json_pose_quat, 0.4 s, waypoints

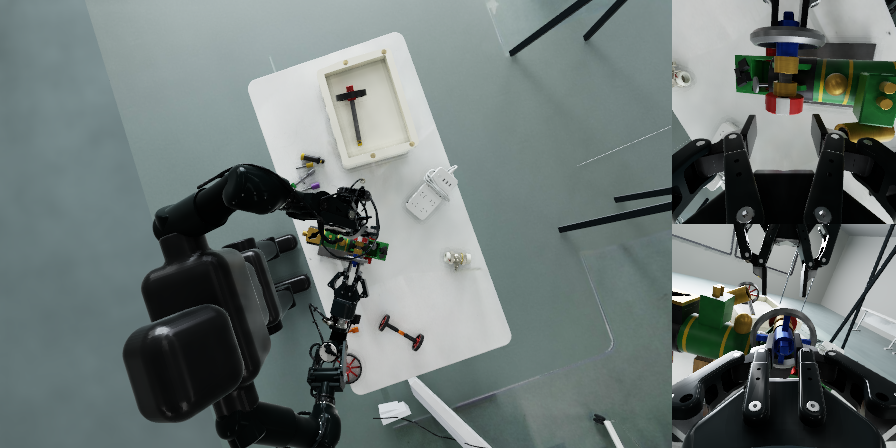R 364 -9 199, 55 84 -1, 80 -52 31, 24. L 406 79 241, 16 -23 -96, -85 46 -25, 54. Camera 334 84 1414, 1 4 -100, 95 -32 0
{"right": {"position": [0.364, -0.009, 0.199], "rotation": [0.234, -0.565, -0.432, -0.663], "gripper": 0.024}, "left": {"position": [0.406, 0.079, 0.241], "rotation": [0.011, -0.497, 0.856, -0.143], "gripper": 0.054}}

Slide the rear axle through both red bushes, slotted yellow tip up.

{"right": {"rotation": [0.234, -0.564, -0.432, -0.664], "gripper": 0.019}, "left": {"position": [0.419, 0.128, 0.252], "rotation": [0.026, -0.581, 0.795, -0.173], "gripper": 0.050}}
